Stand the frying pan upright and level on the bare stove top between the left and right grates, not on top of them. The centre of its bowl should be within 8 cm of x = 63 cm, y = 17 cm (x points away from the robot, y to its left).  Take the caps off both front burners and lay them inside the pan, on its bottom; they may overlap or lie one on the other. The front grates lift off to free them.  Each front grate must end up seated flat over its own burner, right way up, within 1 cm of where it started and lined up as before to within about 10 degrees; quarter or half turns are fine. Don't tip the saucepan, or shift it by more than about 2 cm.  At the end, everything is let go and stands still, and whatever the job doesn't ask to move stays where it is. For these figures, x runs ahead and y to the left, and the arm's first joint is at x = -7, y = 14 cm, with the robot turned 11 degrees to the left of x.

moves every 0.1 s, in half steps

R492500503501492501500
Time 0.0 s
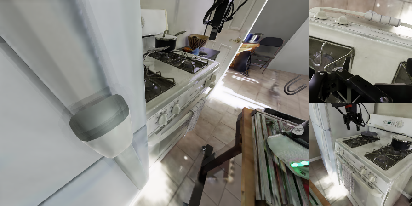C544 R559521364509599511444514418088e644435280

R480500506501486501500
R462502511504470501495
R445502516506460503495
R428502525509448503492
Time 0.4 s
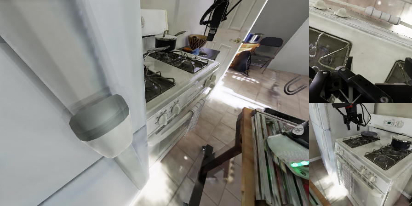C544 R555521364507599513455515412082e643435281

R418502532511440503500
R413502535511434503493
R411502537511432503500
R410500538513432501493
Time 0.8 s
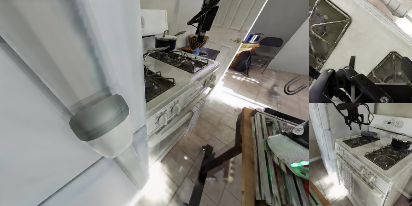C544 R543522367499598519484518403074e639435285

R412500540513432501495
R412498540513432501492
R410498541511432503500
R409498540511432503493
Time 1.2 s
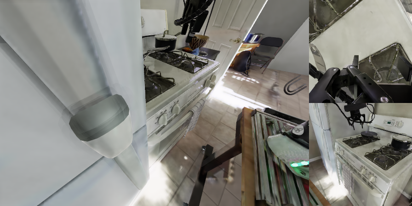C544 R531523371491597523517524404066e633435289

R407500538511432503500
R406500534510432504492
R404502533509432506500
R402500533509432506492
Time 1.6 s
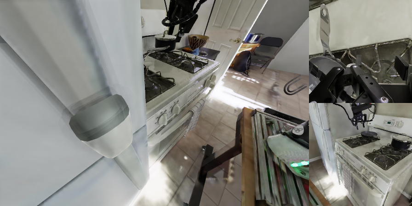C544 R519523375482596523547529417057e627436293

R403500534509432506500
R402500533509432506492
R402502533509432506500
R407506533510432507493
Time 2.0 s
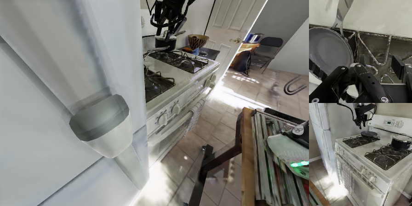C544 R507524378473594519571533438048e619438298

R410510533510434507500
R421518532509446506495
R428524531509456506500
R434538531507470504500
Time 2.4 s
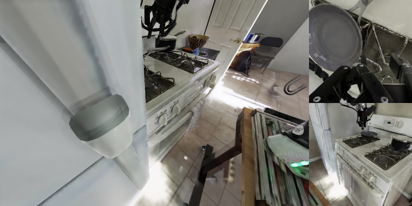C544 R497528381468593515584536460042e612441303

R435550529504482504500
R442552525501490504500
R449550521501494504500
R462530516
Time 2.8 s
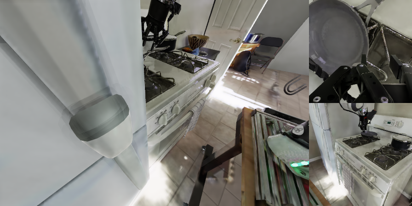C544 R491536383467593514586536464042e605445307

R473510513
R482496510
R486488506
R489488506
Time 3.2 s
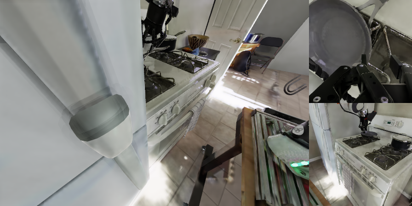C544 R489538384467593515586536465042e604446308

R490492504
R492494503
R494498503
R496500501
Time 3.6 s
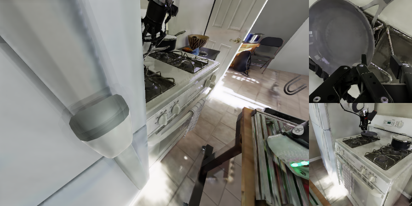C544 R489537385465593514586537466042e604446308

hold
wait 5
R494516503
R490532504
R483552509
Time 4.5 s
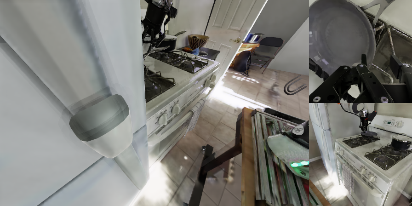C544 R488538385465593514586538466042e603446308

R480564512
R479564513
R479556513
R479546510
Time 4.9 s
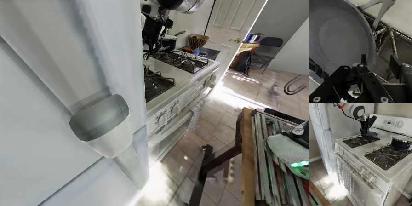C544 R485549386465593514586537466042e598450312

R480538509
R482534507
R483532506
R487522504
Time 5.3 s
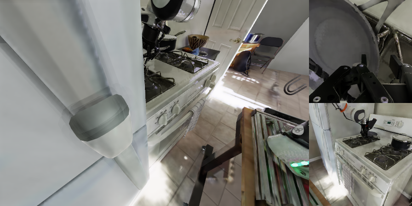C544 R483554387465593514586537465042e595453314

R492512503
R496502501
hold
R499496499500500500460
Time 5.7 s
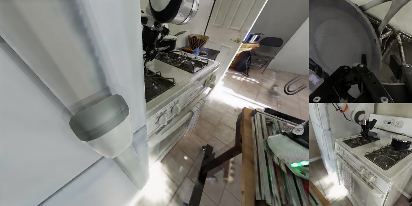C544 R482555388465593514586538466041e594454314

R500500497499500499460
R501500499499500499461
R503502497499500499472
R503502497499500499482
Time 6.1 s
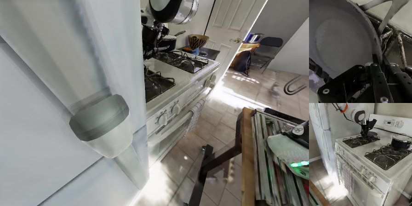C544 R482555388465593514586538466009e594454314

R503502497499500499491
R503502497499500499493
R503502497499500499493
R503502497499500499493
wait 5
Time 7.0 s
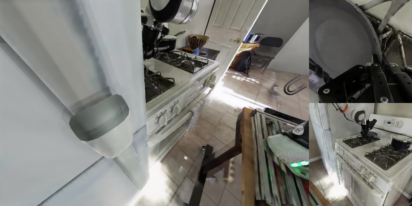C544 R482555388465593514586538466008e594454314

hold
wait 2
R501482499501500504493
R501464499503500508493
R507448501504504510493
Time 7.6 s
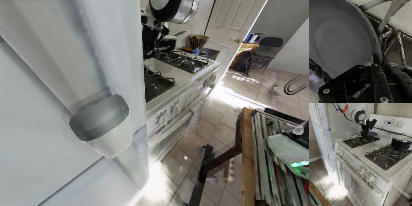C544 R482555388465593513586538465008e594454314

R513432504506506514493
R516432507507518513493
R517434508509528511493
R520440511509540511492
